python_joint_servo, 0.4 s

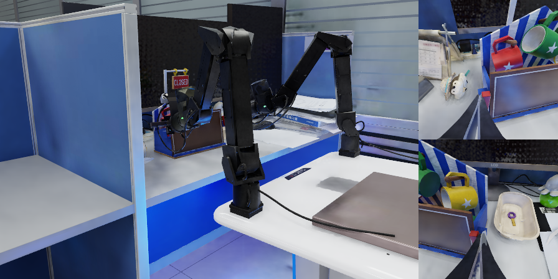R joints 32 96 39 39 25 8, 413 -126 115, 94 11 -34, 12 -99 0, 0. L joints -20 98 39 41 -4 1, 437 156 112, 90 -27 -35, -29 -96 -1, 0. Camera -442 910 365, 65 -71 -25, -74 -68 0
right.servo_j([0.566, 1.668, 0.673, 0.675, 0.429, 0.141])
right.gripper.move(0.000)
left.servo_j([-0.353, 1.703, 0.684, 0.710, -0.066, 0.020])
left.gripper.move(0.000)

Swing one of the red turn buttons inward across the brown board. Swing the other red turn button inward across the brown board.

right.servo_j([0.613, 1.718, 0.716, 0.667, 0.463, 0.155])
left.servo_j([-0.414, 1.732, 0.701, 0.729, -0.114, 0.002])
